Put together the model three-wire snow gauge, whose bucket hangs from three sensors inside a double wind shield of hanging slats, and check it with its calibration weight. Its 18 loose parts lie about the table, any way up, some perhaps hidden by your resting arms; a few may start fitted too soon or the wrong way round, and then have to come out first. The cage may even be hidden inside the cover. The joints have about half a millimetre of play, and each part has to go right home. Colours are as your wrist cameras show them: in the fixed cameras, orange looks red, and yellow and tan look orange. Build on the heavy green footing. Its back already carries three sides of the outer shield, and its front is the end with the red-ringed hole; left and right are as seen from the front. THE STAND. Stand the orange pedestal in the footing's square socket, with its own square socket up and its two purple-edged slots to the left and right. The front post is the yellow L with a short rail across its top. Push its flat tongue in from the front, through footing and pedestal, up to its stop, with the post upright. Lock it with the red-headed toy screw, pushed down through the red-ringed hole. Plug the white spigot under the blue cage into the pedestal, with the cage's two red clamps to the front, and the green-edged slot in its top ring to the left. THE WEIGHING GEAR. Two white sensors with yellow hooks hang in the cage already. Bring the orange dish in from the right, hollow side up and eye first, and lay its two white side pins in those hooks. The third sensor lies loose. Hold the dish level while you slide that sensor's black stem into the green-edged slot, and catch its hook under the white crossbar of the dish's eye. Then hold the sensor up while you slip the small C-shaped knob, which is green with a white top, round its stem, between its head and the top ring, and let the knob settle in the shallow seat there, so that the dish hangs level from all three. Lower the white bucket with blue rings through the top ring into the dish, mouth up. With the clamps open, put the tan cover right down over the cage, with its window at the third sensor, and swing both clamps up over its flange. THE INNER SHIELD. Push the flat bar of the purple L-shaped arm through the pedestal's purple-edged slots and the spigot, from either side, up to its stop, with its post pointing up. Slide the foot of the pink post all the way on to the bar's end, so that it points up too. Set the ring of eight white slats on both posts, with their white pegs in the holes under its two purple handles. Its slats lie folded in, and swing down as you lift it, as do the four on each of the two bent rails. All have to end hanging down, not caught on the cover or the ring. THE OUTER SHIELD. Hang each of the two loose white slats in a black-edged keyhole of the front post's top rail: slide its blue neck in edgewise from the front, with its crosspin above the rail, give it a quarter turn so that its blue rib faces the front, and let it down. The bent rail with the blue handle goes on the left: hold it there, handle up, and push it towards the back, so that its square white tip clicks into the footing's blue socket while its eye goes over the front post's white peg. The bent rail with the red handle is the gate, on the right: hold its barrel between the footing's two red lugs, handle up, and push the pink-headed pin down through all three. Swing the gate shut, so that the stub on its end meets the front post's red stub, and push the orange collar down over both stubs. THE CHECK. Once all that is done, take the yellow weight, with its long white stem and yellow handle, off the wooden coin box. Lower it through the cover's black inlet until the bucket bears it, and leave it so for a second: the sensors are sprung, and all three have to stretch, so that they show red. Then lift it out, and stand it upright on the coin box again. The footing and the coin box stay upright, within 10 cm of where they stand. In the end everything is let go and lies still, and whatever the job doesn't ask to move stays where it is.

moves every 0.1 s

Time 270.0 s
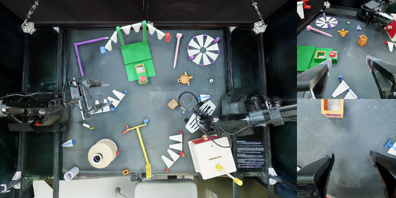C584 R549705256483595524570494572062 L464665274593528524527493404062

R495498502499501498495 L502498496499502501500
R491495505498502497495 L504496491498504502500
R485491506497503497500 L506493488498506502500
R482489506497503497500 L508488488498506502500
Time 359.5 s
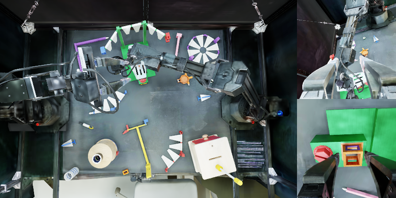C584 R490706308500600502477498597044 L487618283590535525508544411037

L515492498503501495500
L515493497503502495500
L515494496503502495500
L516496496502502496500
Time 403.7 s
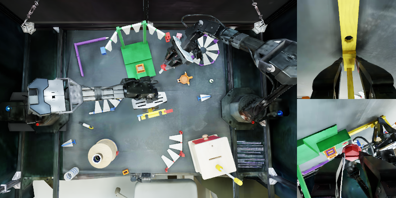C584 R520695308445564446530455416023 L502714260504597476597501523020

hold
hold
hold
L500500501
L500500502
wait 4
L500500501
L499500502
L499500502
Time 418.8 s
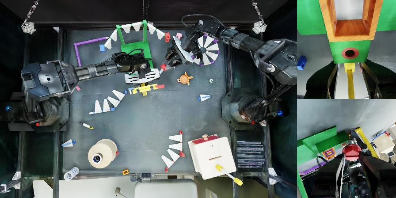C584 R520695308445564446530455416023 L494714287503597476598501519031

L501500495
L501500496
L501500496
L500501497
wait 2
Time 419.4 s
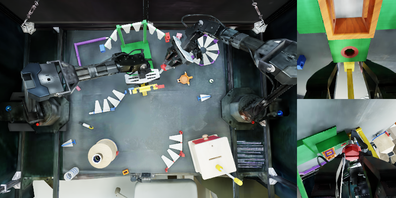C584 R520695308445564446530455416023 L494714287504597476598501519031

hold
hold
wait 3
R503499505503499499490 L499495502
R506498509505498497490 L499489503
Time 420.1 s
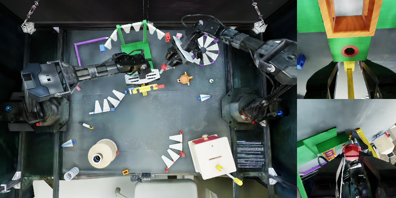C584 R520695308447565446531456416023 L494714286503597476598501519031

R508495513507497496490 L500483504
R509493516507498497490 L501479506
R510491518508498497490 L502479507501499498500
R508490517507499498490 L501482507
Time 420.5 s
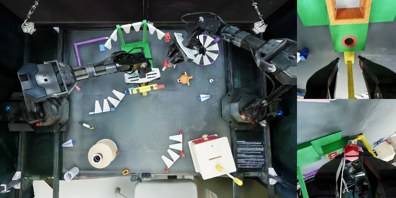C584 R523695312452571449532460414023 L494709286503597475598501518031

R507490515507499498490 L502482507501499497506
R507489514507500499490 L502480509502500496506
R507489514507500499490 L503479509502500495500
R507489516507500499490 L503478509503500495500
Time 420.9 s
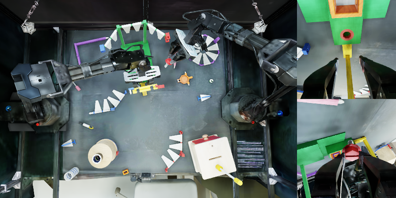C584 R525694315455576453532465412023 L495703287506597477598498519036

R506489516507500498490 L503479509502500495500
R507489515507500498490 L502479508502501495500
R507488515507499498490 L502479509502501495500
R507489515506499499490 L502479508503501495500
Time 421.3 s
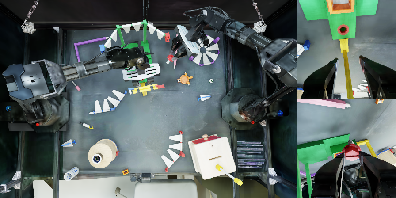C584 R527692318458580456533468411023 L495698288510597479598494518036

R506488514506500499490 L502480508503500495507
R505486514507500499490 L502479508503501495507
R504485513508500499490 L501480508503501495500
R504485512508499500490 L500480507503501495500
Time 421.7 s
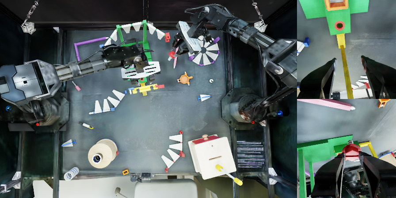C584 R529690322460583461533473409023 L496691289515597481598488517043

R503485512508499500490 L501479508503501495500
R503485513507499500490 L500481508502501495500
R503485513507500499490 L499482508502500495500
R504484513507500499490 L500481508503500495500
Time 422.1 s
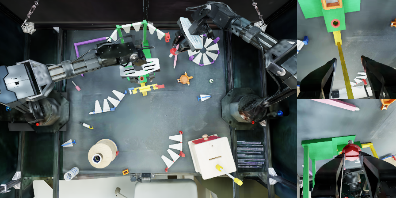C584 R530687325462586466534479409023 L497685291520597484597482516043

R503487510506500500490 L499486506502501496500
R501473513512498501490 L498469508504502492507
R500458518519496501490 L496450510507502488507
R499444519524495502490 L492437511510503485510
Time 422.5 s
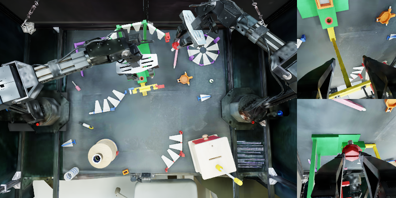C584 R531679330463590477537491407023 L496672292531595489595471513050

R497440516524495502490 L490435510512504485508
R497452511519496502490 L491459506510505492507
R498465507513497502490 L494481504507505497500
R499474505510498501490 L497495502506505500500
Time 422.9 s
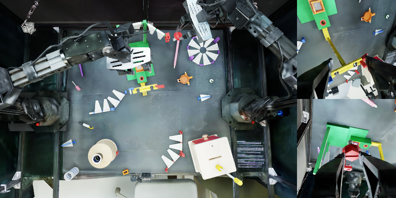C584 R531665333462592493540509409023 L494658294539592497592461505058

R499476504509499501490 L498495501506505500500
R499476503509499502490 L498494500506505500500
R499476504509498502490 L499494500506506500500
R499475505509498502490 L500493500506506500500
